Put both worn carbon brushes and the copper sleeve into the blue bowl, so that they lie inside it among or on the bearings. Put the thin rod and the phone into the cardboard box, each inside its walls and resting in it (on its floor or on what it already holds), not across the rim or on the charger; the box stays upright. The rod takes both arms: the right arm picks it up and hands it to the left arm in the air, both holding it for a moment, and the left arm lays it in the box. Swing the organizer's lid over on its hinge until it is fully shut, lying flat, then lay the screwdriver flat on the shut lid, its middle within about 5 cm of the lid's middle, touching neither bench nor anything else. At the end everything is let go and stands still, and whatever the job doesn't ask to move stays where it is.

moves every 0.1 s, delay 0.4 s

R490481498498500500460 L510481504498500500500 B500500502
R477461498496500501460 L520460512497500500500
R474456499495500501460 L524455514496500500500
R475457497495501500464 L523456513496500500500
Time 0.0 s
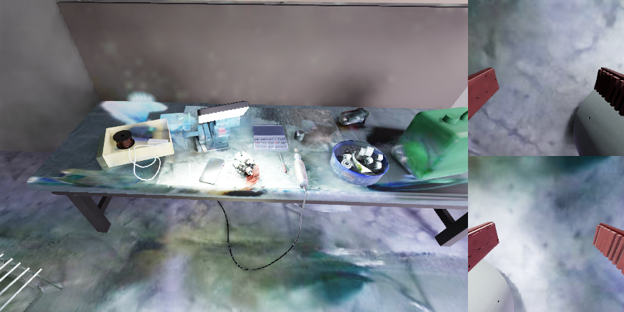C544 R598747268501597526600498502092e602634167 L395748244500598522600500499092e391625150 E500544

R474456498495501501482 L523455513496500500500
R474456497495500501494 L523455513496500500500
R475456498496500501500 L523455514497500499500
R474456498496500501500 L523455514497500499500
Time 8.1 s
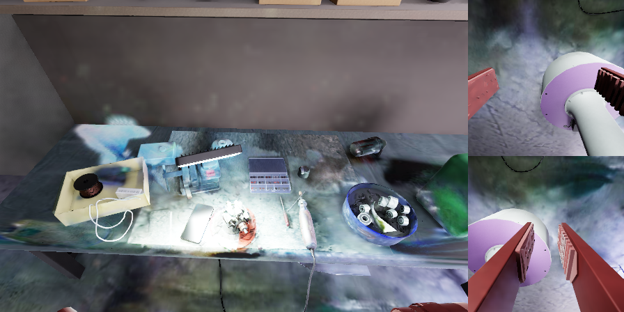C544 R560670258500600494600500499022e579639188 L441670258499600493600501500092e421638187 E500544

B519496500
B519496500
B519496500
B519496500
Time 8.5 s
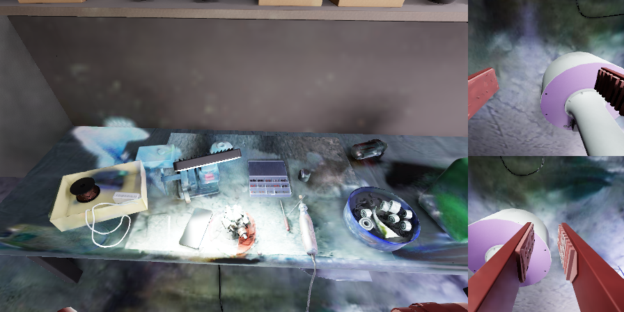C544 R562672257500600494600500500022e581641187 L442672257499600493600501500092e423640185 E500544

B519496499
B519496500
B519496500
B519496500
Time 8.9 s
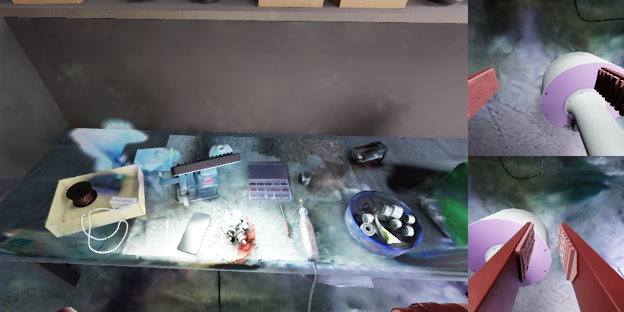C544 R559670256500600494600500499022e578639185 L439671256499600493600501499092e419638185 E500544

B519496500
B519496499
B519496500
B520496500
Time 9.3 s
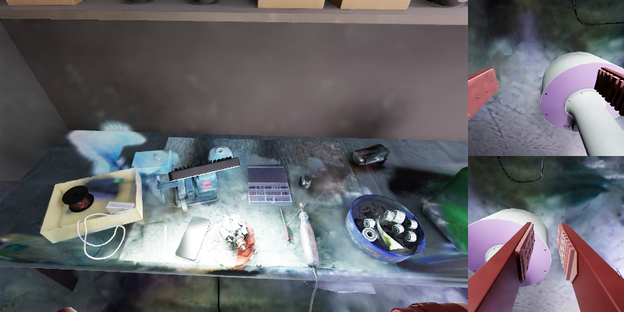C544 R561675258500600494600500500022e580645187 L441676257499600493600501501092e422643185 E500544

B520496500
B520496500
B519496500
B519496499
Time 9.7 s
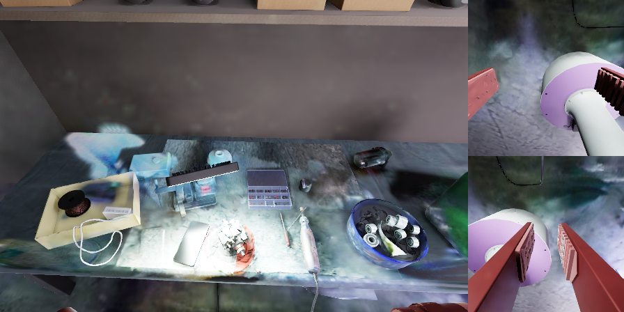C543 R557672264500600494600500500022e576641194 L438672264499600493600501500092e418640192 E500544

B519496499
B519496500
B519496500
B519496500
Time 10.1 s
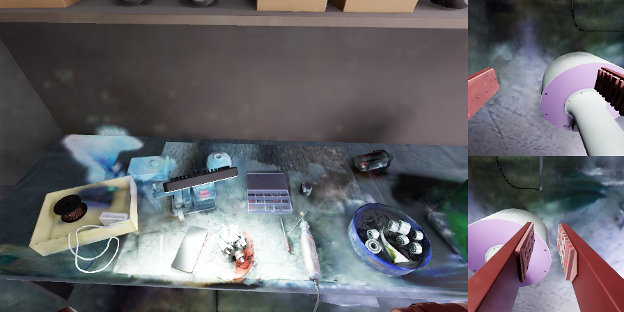C544 R563676257500600494600500500022e582645187 L443676256499600493600501500092e424644185 E500544

B519496500
B514496500
B509497500
B505498500
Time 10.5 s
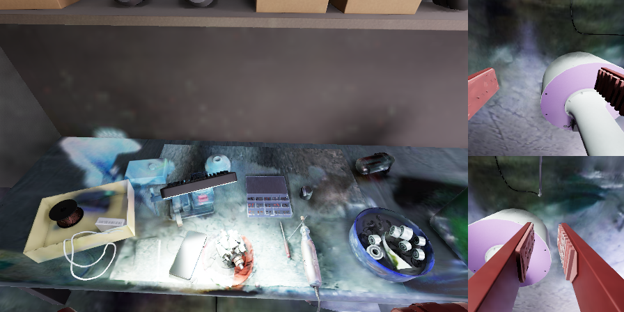C544 R558672258500600494600500500022e577641187 L438673257499600493600501500092e419640186 E500544

hold
hold
hold
E523588
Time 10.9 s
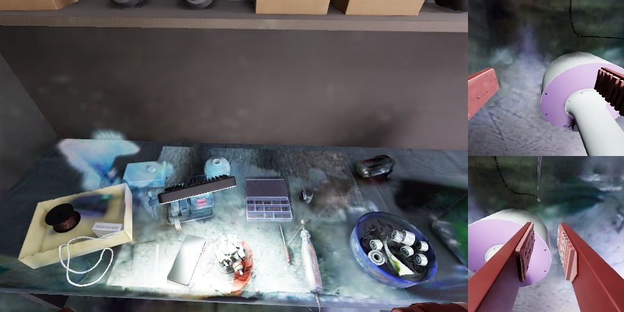C544 R561671260500600494600500500022e581640190 L442671259499600493600501501092e422639188 E500544

E523588
E508541
E501507
hold
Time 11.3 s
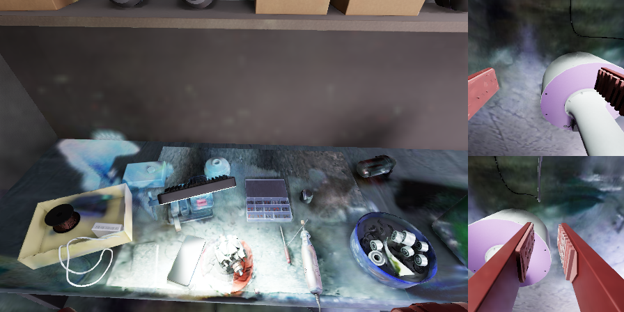C544 R561671260500600494600500500022e581640190 L441671259499600493600501501092e422639187 E501547

hold
L501502503e500500501
L505505514504501499500e497501503
L510509529509503498500e493502504
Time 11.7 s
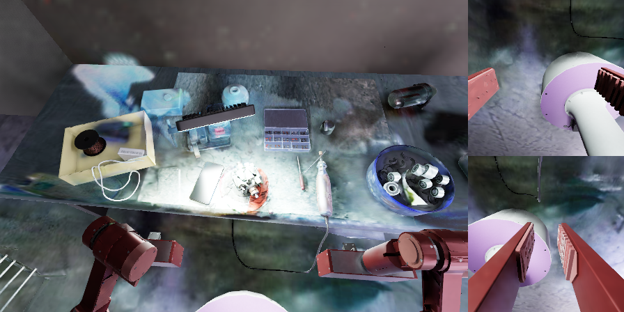C561 R561665254499600494600500493022e576634182 L442666261499600493600501494092e417633191 E504562

L513513540512505498500e491502507
L516514548515506497500e489502509
L518513552516507497500e487502510
L520511554517508497500e487502512
L521509553517508497500e486502511
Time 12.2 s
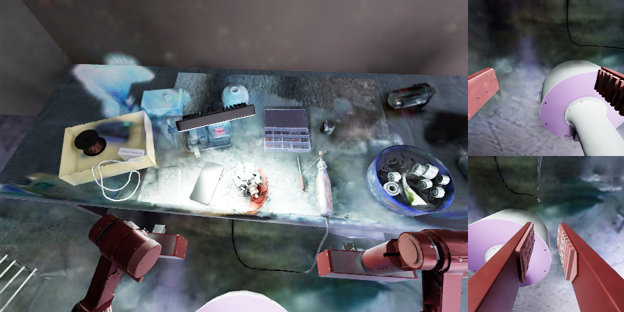C561 R561665254499600494600500493022e576634182 L444669270501600502600500491092e416634193 E504562

L519507549516508497500e487502511
L518505543514508497500e488501510
L515503534512506498500e490501508
L511501525509504498500e492500506
